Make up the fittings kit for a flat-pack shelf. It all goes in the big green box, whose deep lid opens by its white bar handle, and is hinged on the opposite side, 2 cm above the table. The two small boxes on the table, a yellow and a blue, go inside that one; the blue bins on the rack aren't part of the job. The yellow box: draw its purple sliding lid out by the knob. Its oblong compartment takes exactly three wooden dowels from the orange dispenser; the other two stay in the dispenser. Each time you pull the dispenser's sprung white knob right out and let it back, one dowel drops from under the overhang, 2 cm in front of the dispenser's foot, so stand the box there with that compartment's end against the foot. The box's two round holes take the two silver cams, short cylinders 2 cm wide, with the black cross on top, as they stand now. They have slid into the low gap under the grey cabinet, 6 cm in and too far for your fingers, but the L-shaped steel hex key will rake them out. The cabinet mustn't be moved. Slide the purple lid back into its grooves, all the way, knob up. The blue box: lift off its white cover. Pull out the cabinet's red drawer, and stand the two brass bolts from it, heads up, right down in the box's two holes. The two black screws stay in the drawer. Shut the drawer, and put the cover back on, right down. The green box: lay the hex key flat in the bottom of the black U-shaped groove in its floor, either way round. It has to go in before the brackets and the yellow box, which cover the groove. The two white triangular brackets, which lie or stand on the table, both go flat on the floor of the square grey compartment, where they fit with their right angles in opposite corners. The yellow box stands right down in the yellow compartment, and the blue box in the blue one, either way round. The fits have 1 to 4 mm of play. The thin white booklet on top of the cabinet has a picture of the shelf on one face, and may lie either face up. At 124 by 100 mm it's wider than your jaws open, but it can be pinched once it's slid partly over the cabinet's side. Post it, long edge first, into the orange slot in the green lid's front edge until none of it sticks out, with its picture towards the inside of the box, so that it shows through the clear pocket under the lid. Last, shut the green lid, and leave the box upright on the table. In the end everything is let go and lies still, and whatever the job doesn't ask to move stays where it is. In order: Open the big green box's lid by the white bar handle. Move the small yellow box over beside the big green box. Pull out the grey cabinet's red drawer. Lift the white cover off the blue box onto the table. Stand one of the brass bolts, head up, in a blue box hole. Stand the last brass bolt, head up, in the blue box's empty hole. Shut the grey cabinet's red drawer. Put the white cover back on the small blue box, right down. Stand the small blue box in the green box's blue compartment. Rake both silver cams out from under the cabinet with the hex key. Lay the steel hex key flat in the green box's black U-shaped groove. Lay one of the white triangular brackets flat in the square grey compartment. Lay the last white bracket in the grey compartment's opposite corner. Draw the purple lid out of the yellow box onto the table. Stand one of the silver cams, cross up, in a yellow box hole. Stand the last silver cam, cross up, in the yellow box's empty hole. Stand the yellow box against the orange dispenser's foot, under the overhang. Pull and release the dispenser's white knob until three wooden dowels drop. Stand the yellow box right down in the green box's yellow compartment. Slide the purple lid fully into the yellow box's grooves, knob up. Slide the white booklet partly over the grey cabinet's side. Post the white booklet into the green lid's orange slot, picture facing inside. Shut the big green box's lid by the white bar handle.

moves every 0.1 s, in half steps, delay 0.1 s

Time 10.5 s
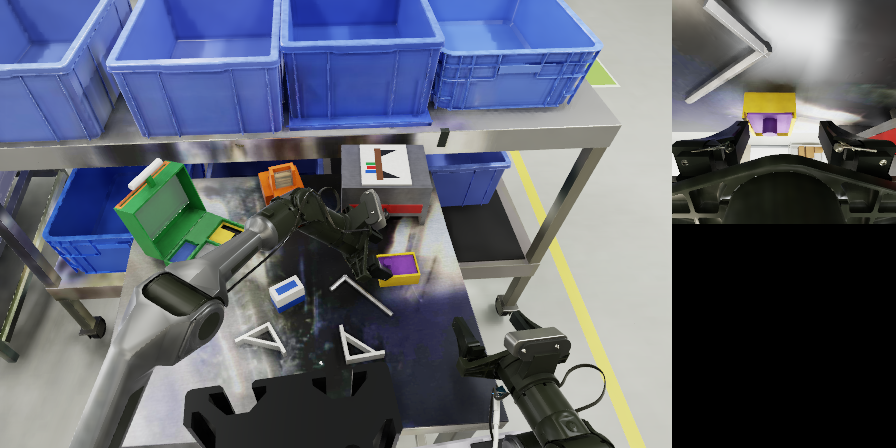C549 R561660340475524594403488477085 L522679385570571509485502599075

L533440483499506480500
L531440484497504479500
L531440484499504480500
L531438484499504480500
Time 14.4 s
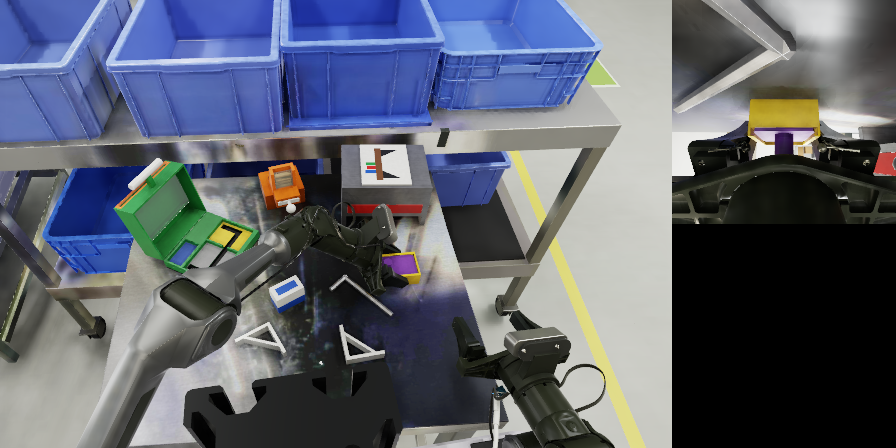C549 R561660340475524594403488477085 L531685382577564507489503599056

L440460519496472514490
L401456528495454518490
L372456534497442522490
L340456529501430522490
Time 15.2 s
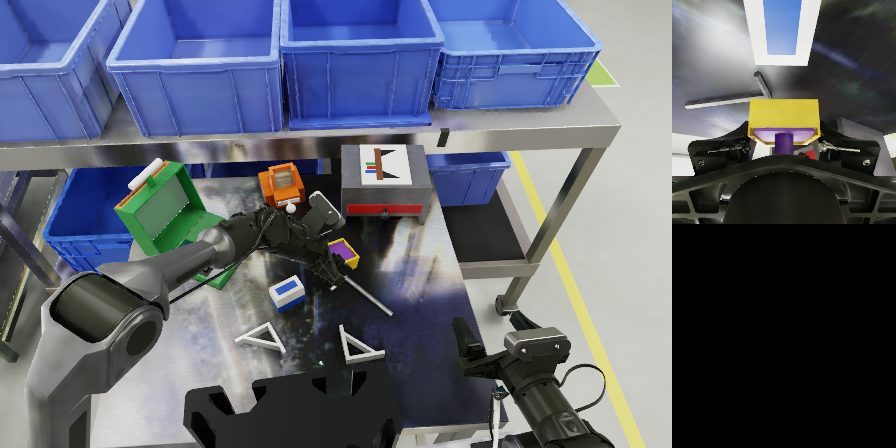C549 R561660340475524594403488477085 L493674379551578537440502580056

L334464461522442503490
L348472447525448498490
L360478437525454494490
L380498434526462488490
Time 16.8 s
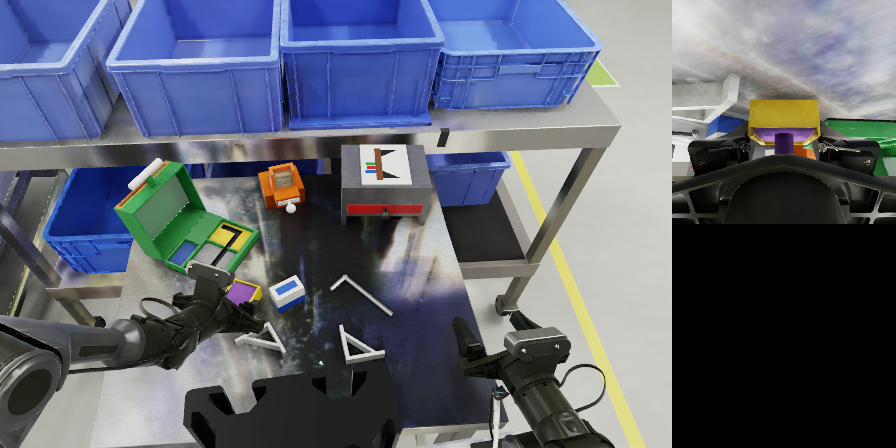C549 R561660340475524594403487477085 L452685360528566570406505533056

L510504518508506501490
L510504518508506501490
L510504518508506501490
L508504513506506501490
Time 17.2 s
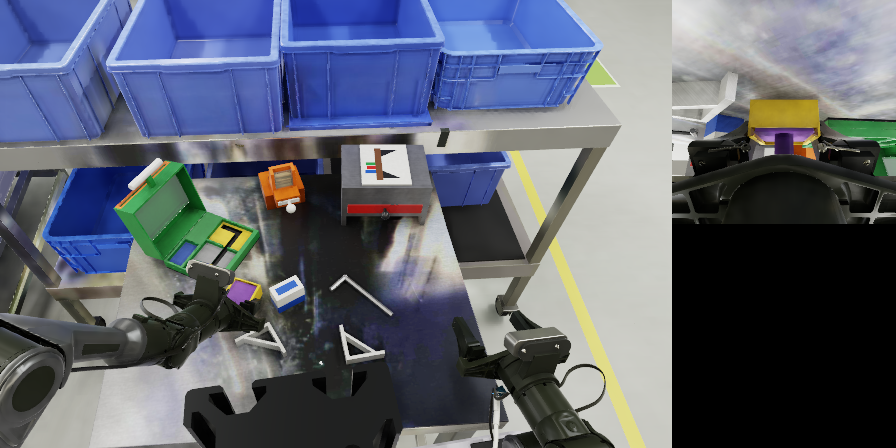C549 R561660340475524594403487477085 L453685361528565571406505533056

L507502507504506501490
L504502503
hold
hold
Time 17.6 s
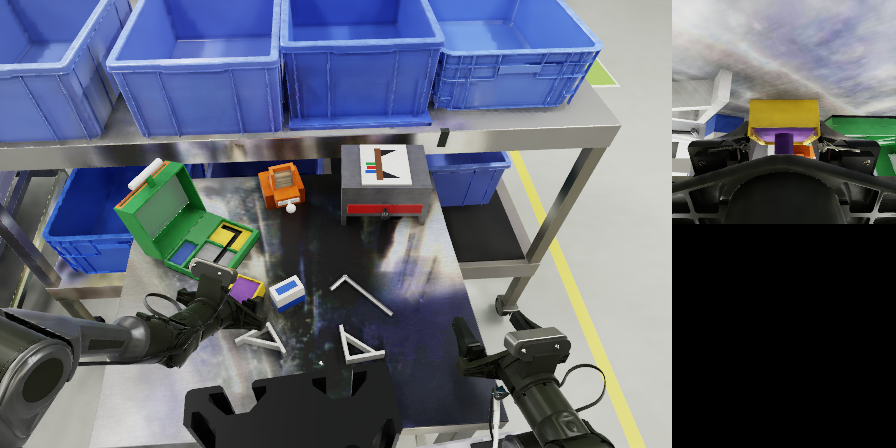C549 R561660340475524594403487477085 L454685362529563571407504535056

hold
hold
R499498496494498499460 L498502498498500500514
R495494491490496499460 L498502498498500502512
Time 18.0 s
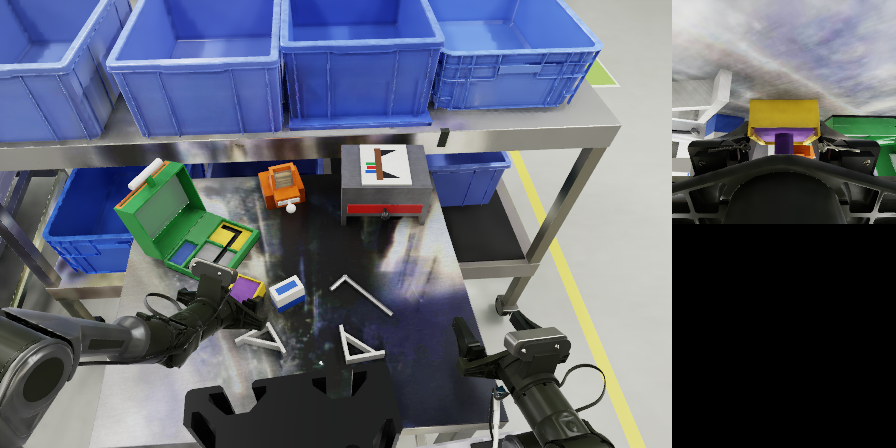C549 R561660340475524594403487477078 L454685362530563572407504535057

R480466501488490502465 L500482500500500500511
R466428513493484505484 L500460500
R449386541502482510495 L491438503500498500500
R440368562508482515500 L481426505500494500500
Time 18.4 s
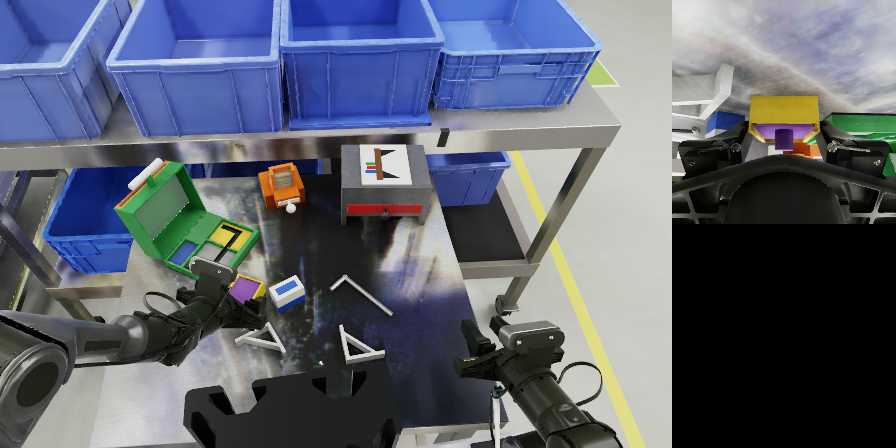C549 R557660340470534589405484474037 L454683362530564571407504535068

R436368588512488518500 L443420506498484502500
R436374604513492518500 L408418505497476504500
R438394618512498514500 L366408488493464503500
R439408626513502510500 L342400473491456503500
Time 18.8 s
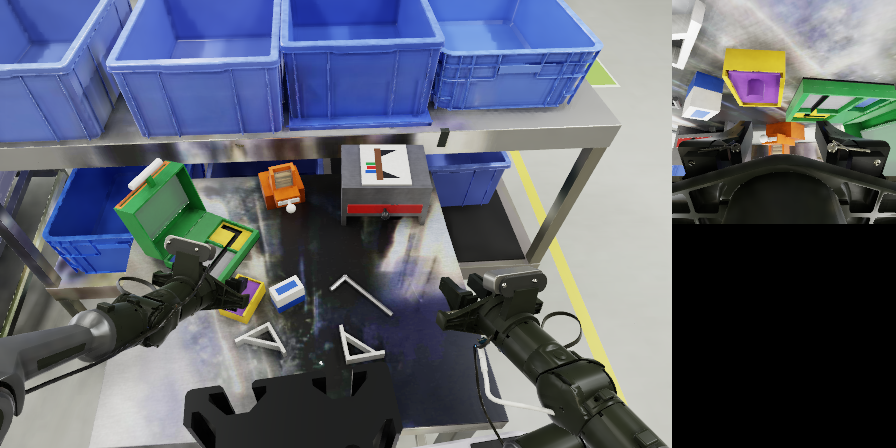C549 R547647352461534586408477467037 L444670363522564573403503526068

R438434632511508506500 L333410441486452502500
R437452636512512500500 L335426415482452501500
R439482637511520492500 L360454396478456499500
R444498635510524487500 L385474390478460497500
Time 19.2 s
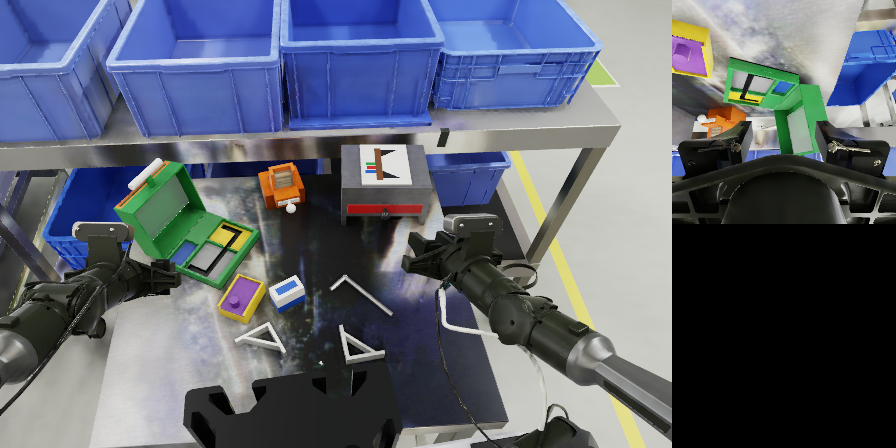C549 R537647372463537585408475471037 L416654353500568573400503498068

R450516618509524483500 L418488397481466495500
R450526606507520481500 L439500406482472495500
R459536589505518479500 L462512426484480496500
R464542580505516481500 L476518444486488496500
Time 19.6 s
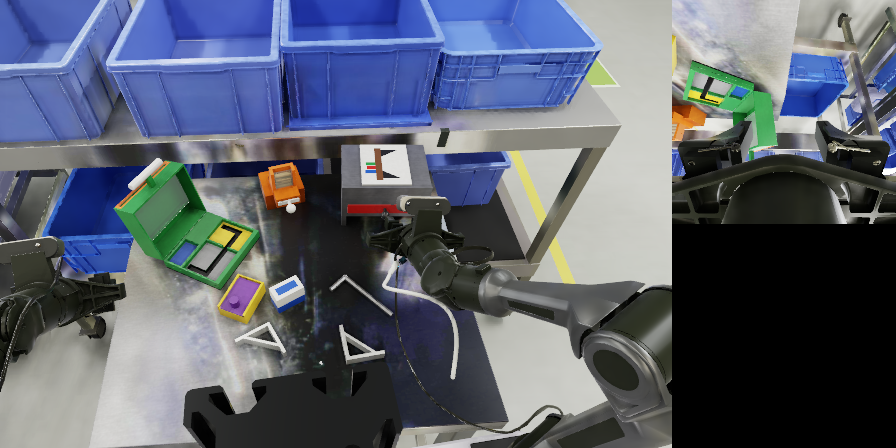C549 R532661389482545587402487487037 L402648337486572568403503477068

R473532571506512485500 L491520466488494496500
R478520566508510489500 L501520482490500497500
R480492556513502496500 L504522488491500495500
R479472549514498502500 L505522491490500497500
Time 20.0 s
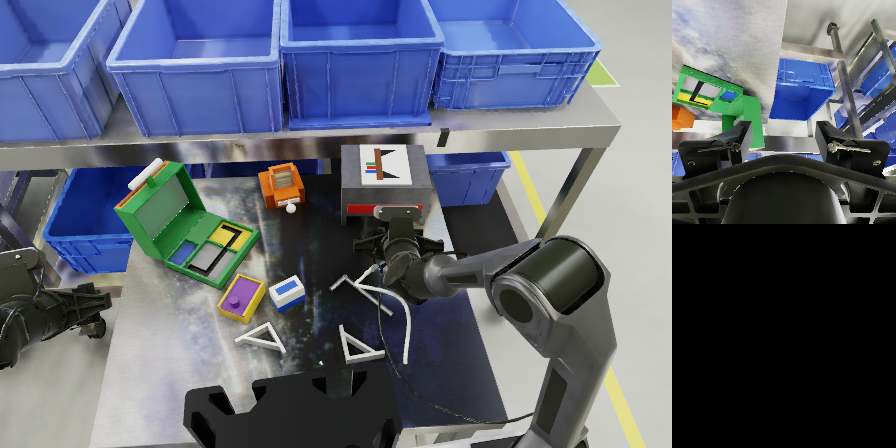C549 R532678397498552585400500497037 L399648333484573566404503473068

R476448539517496507500 L507522493490500497500
R477432533519494509500 L505522493490502497500
R479424529519494509500 L505520495492502497500
R480422527519494509500 L503516496494502499500
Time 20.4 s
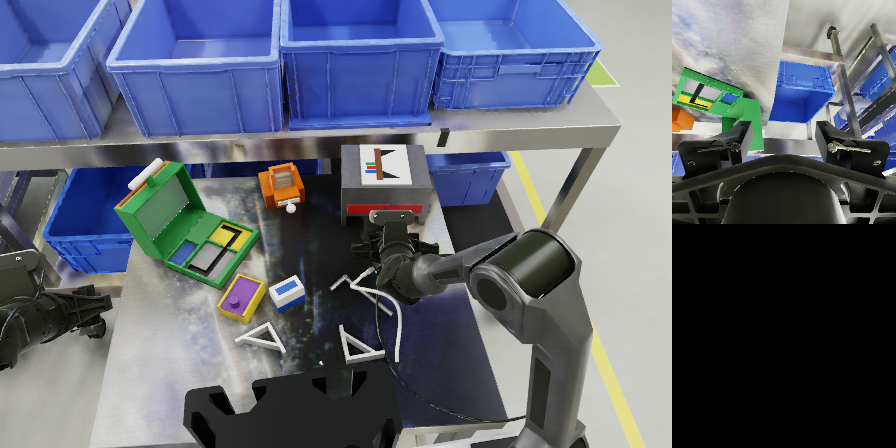C549 R531683399500553585400503498037 L400649332484575565404503473068

R480422527519494509500 L502510498
R478422527519494509500 L500506500
R483432522515494508500
R488452512511496506500
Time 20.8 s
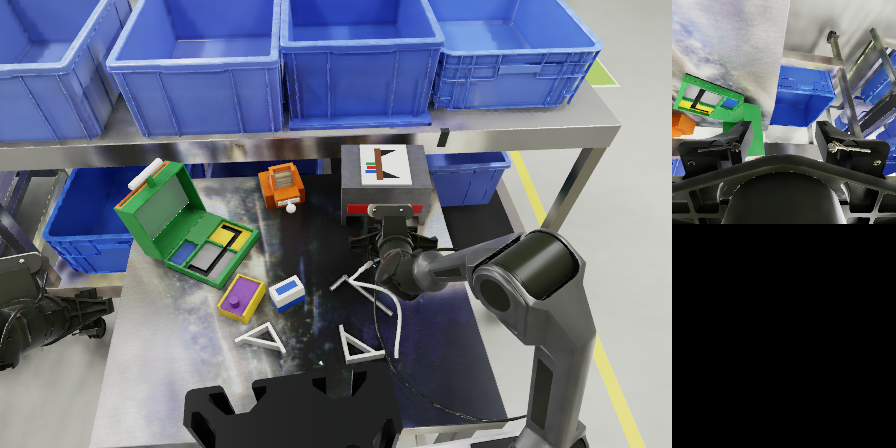C549 R530678401498549587400501497037 L400650331485576563404503473068

R493476505506498503500
R496494501
hold
hold
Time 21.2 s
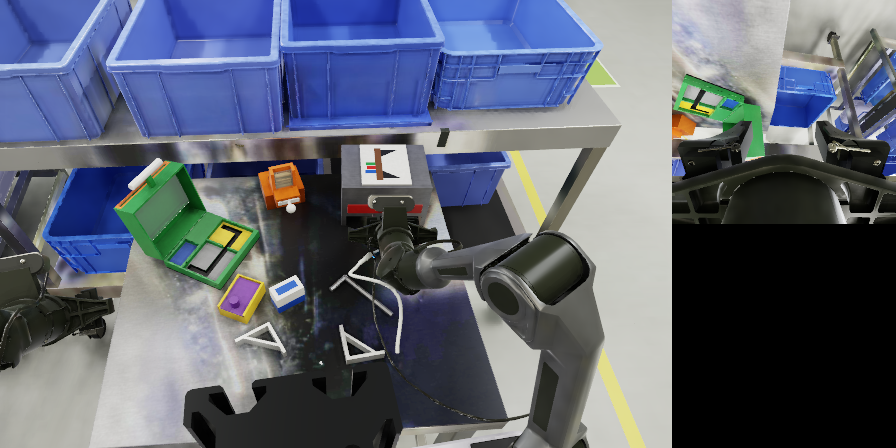C549 R529674403496546589400499496037 L400651331485576563404503473068

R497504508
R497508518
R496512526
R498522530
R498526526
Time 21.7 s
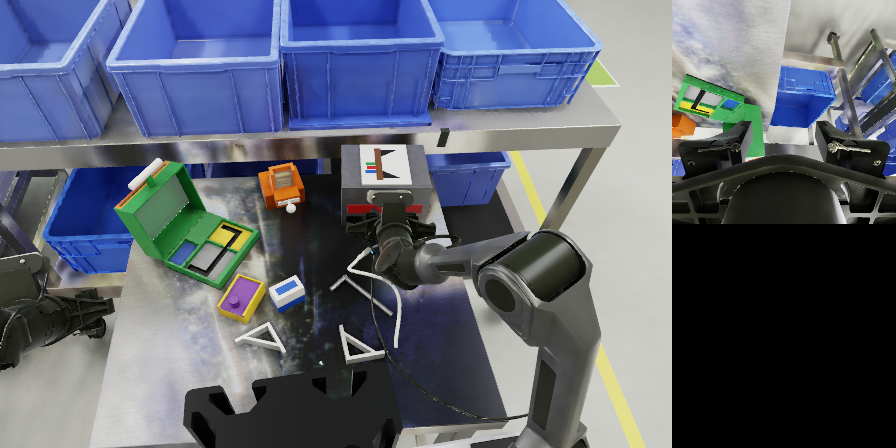C549 R528673406496545589400499496037 L400651331485576563404503473068

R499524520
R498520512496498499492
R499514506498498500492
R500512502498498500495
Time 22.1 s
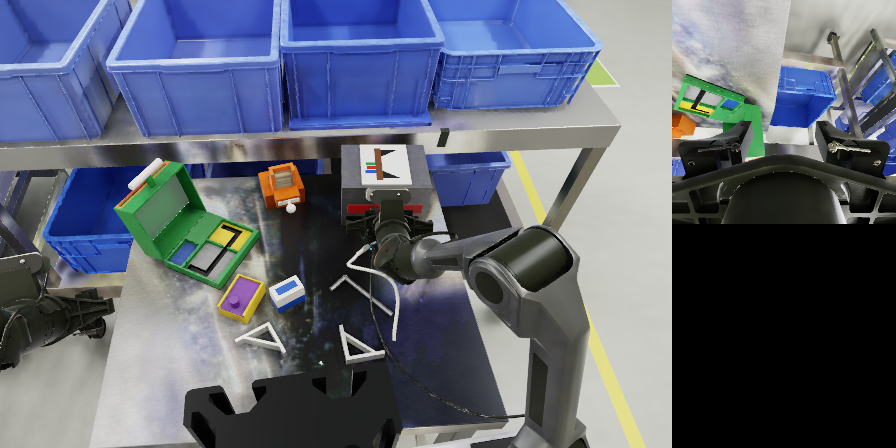C549 R528675409496545589400499496033 L400651331485576563404503473068

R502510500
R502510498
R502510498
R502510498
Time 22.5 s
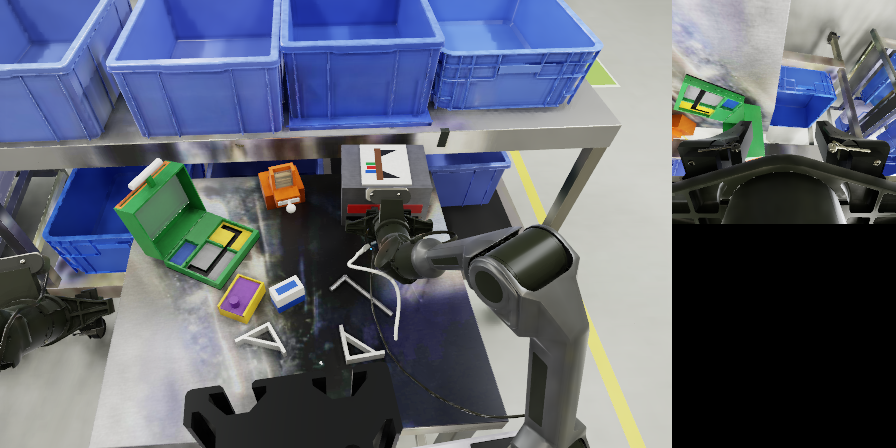C549 R527675410495545589400499494029 L400651331485576563404503473068

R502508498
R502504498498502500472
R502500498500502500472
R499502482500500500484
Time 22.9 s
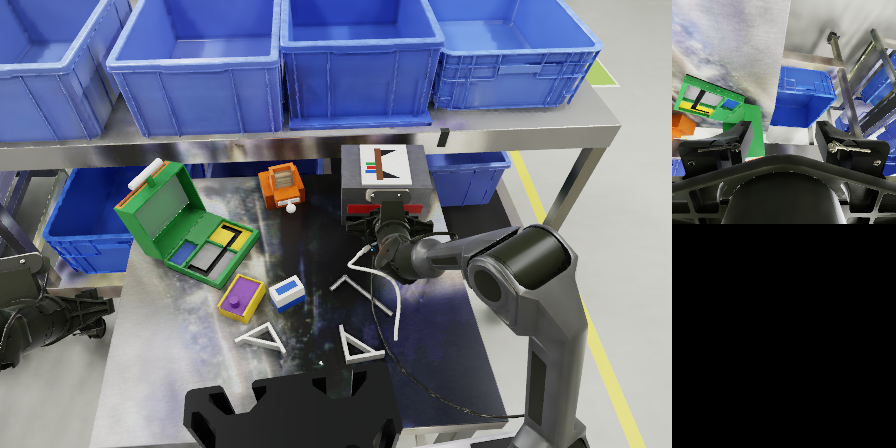C549 R528676410495546589400499495018 L400651331485576563404503473068

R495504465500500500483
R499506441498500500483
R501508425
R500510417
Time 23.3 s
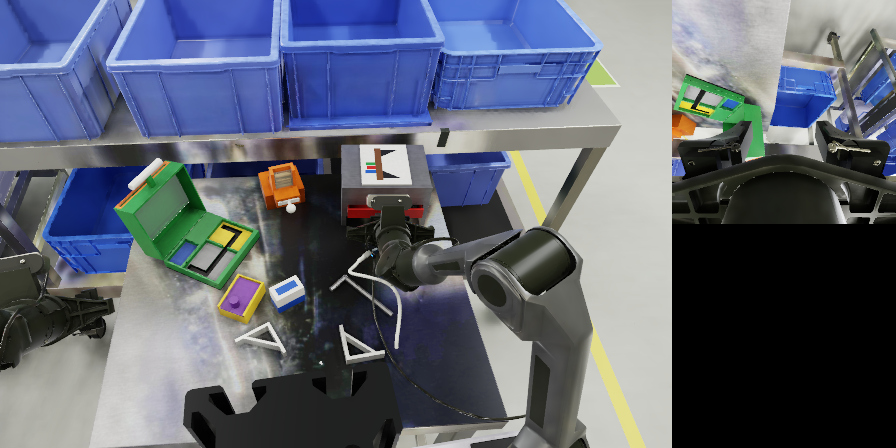C549 R528676405495546589400499495018 L400651331485576563404503473068

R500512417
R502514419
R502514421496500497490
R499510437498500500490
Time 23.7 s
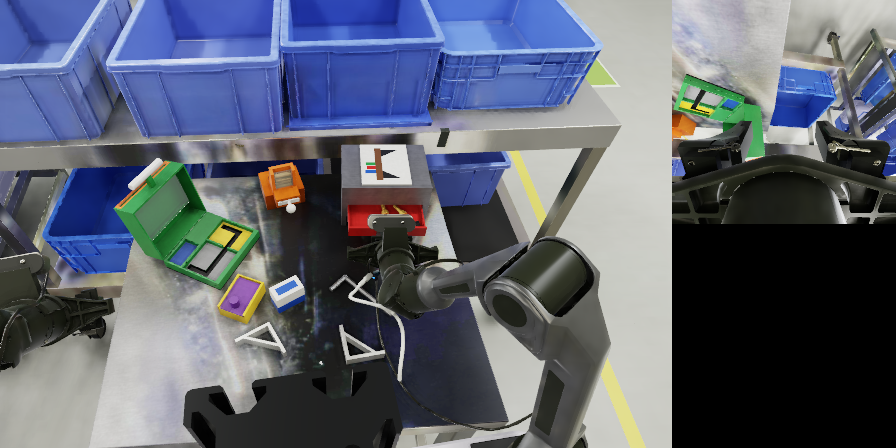C549 R528676393495546589400499495018 L400651331485576563404503473068

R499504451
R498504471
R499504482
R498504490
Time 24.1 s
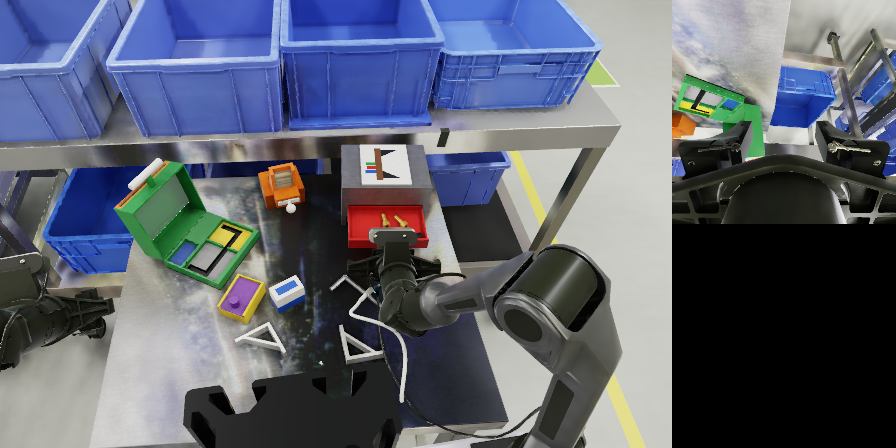C549 R528676386495546589400499495018 L400651331485576563404503473068

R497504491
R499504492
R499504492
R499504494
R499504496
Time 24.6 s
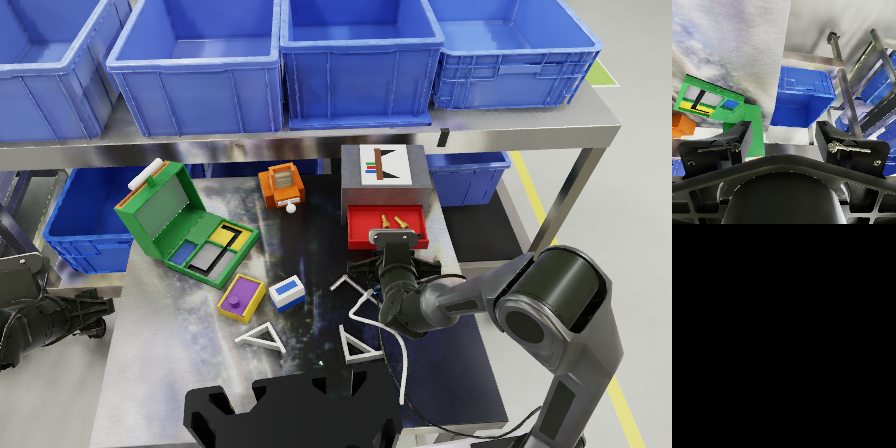C549 R528676385495546589400499495018 L400651331485576563404503473068

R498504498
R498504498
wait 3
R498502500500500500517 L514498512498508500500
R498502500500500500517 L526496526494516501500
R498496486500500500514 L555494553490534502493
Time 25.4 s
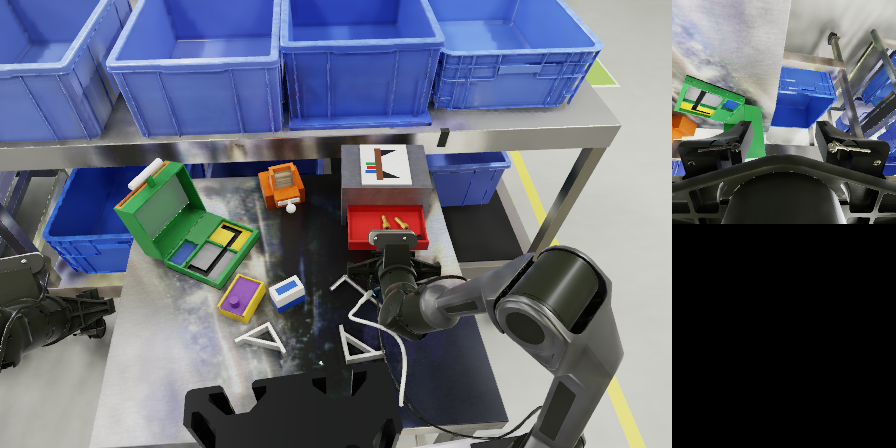C549 R528676385495546589400499495026 L401651332486577563403503475068

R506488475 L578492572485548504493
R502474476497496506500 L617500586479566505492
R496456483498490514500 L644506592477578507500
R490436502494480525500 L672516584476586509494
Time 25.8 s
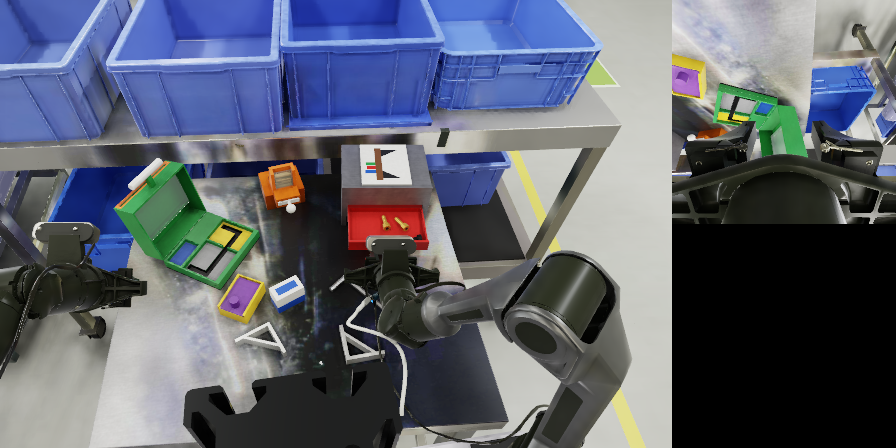C549 R526675381492547588400496493034 L413651345501582557400500503059

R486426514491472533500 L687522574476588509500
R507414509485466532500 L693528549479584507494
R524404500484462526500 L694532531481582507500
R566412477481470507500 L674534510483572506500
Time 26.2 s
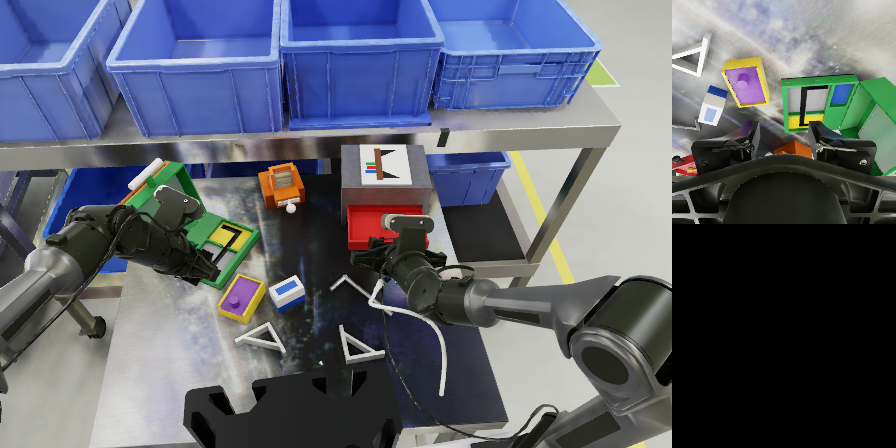C549 R524664381471549582405477480034 L441658361521589540413499549051

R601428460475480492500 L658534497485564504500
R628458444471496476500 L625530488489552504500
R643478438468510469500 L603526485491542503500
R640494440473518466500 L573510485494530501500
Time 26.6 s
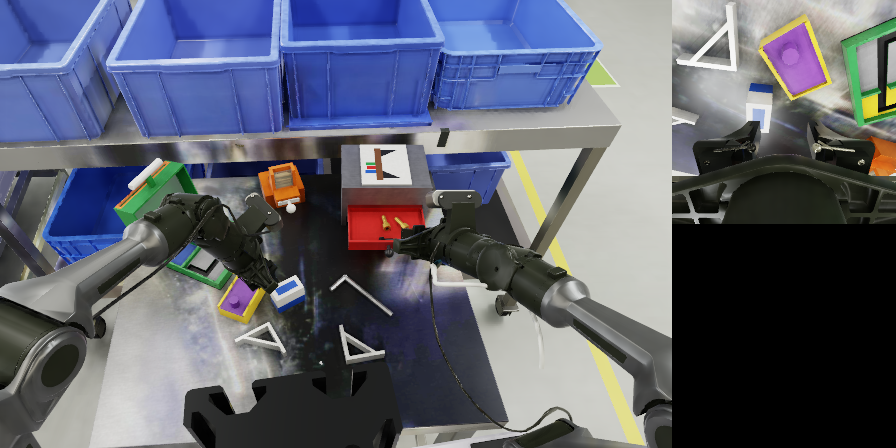C549 R539653374464560571407477473034 L465669366528593523435501576050

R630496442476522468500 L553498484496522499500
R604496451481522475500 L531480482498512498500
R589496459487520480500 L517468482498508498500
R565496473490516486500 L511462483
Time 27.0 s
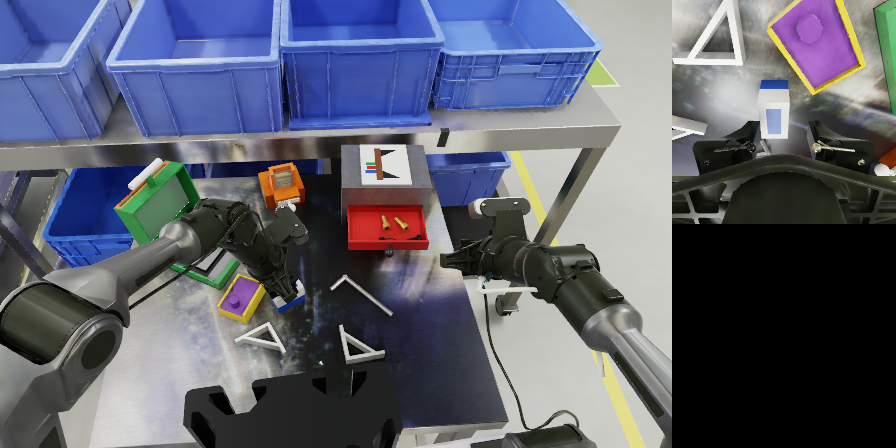C549 R560652363483573567402492484034 L472675366528594518443502582050

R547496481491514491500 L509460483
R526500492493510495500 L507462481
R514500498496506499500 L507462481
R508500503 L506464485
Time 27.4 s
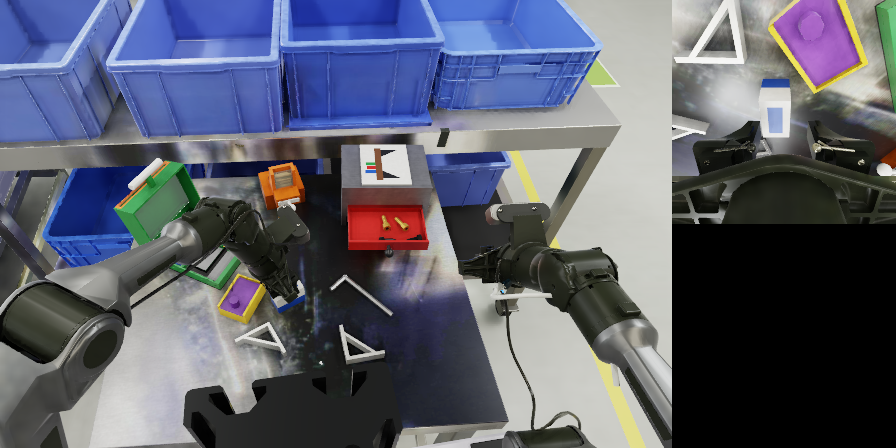C549 R567651359492575565401498489034 L473674366528594517444502583050

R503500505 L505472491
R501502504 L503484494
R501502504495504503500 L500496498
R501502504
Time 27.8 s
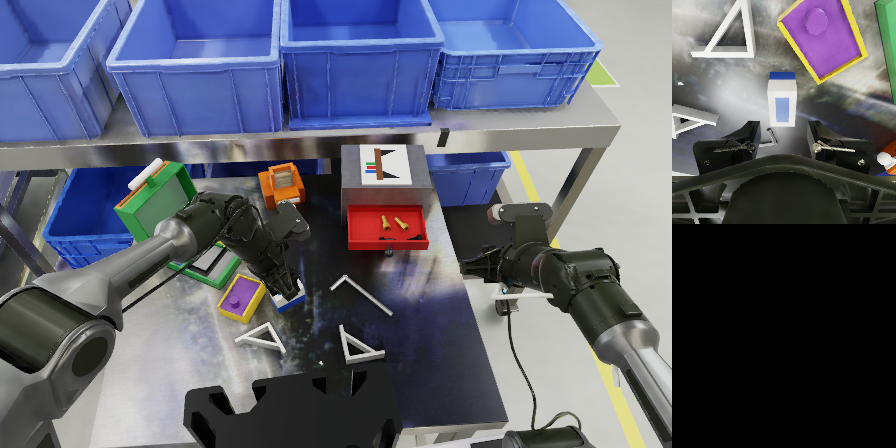C549 R568650359492575566401498490034 L474670365530594517445503583050

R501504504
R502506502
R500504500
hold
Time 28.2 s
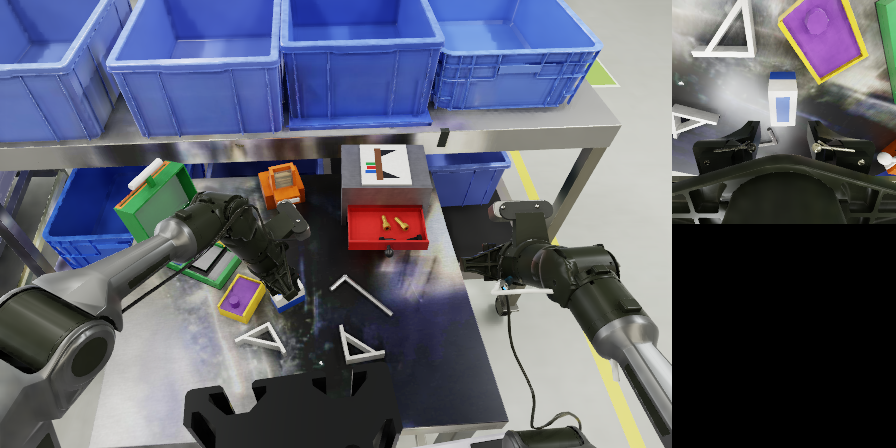C549 R568651360492576565400498491034 L474670364530594517445503583050

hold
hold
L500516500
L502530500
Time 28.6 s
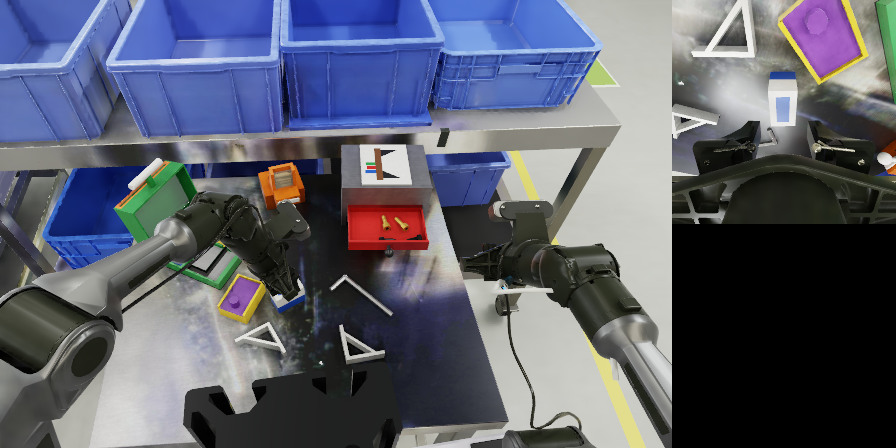C549 R568651360492576564400497491034 L474670364530594517445503583050

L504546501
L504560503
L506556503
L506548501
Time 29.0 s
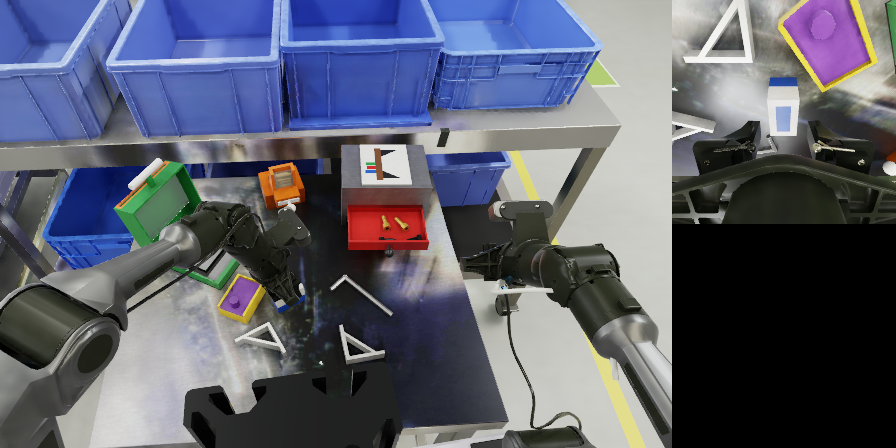C549 R568651360492576564400497491034 L474674364530594517445503583050

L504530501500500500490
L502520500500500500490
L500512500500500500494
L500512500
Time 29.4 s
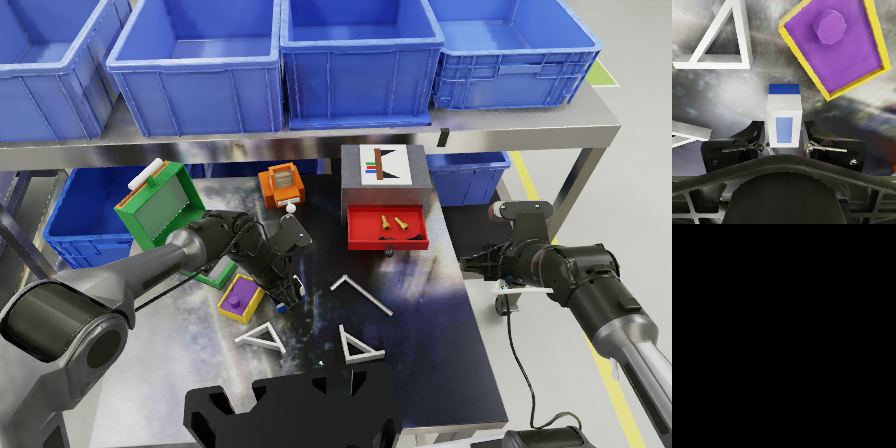C549 R568651360492576564400497491034 L475679365531594517445503583041

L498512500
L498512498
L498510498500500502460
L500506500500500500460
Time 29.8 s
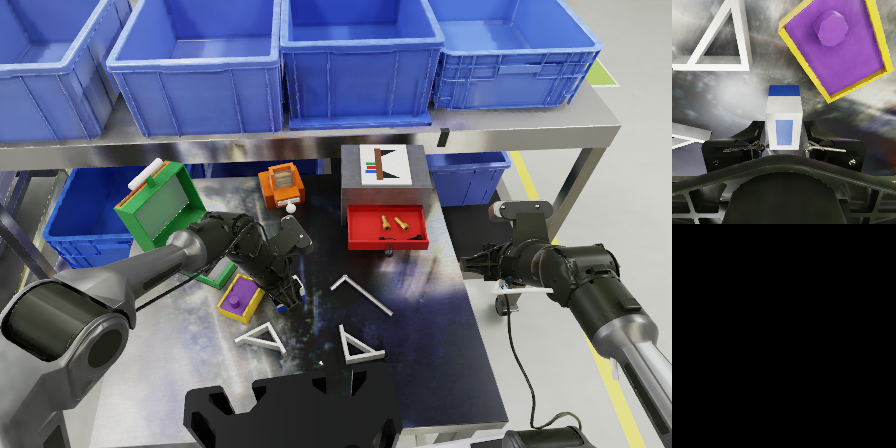C549 R568651360492576564400497491034 L475680365531594517445503583036

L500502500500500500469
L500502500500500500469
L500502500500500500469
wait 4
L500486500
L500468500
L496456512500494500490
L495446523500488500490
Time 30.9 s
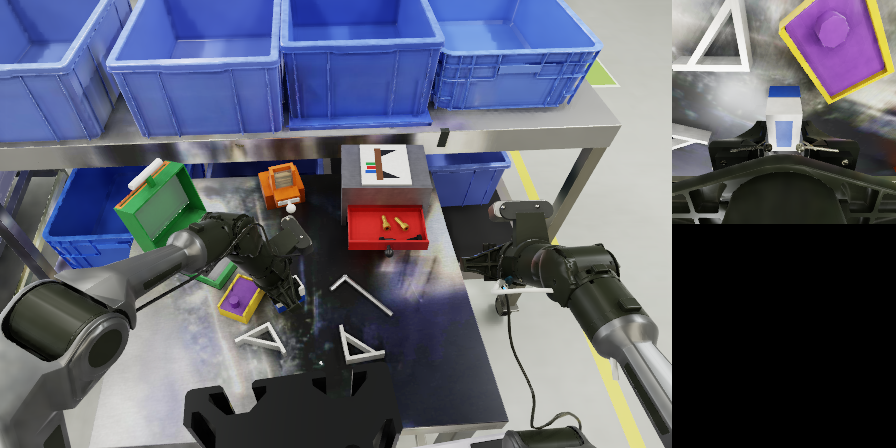C549 R568651360492576564400497491034 L475679365531594516445504583032

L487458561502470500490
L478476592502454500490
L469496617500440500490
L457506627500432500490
